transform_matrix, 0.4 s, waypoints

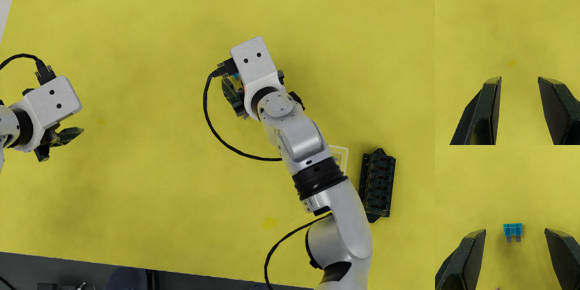R 431 -40 27, 62 36 -70, 50 -87 -1, 51. L 320 199 94, 33 -44 -83, -84 -54 -4, 31. Camera 106 -26 992, 21 2 -98, 8 -100 0
right matrix: 0.609 0.498 0.617 0.431 0.344 -0.867 0.360 -0.040 0.715 -0.007 -0.700 0.027; gripper: 0.051
left matrix: 0.433 -0.837 0.333 0.320 -0.711 -0.545 -0.444 0.199 0.553 -0.045 -0.832 0.094; gripper: 0.031

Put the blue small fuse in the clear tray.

right matrix: 0.602 0.514 0.611 0.432 0.355 -0.858 0.372 -0.039 0.715 -0.007 -0.699 0.020; gripper: 0.035
left matrix: 0.433 -0.838 0.333 0.320 -0.712 -0.544 -0.443 0.199 0.553 -0.046 -0.832 0.094
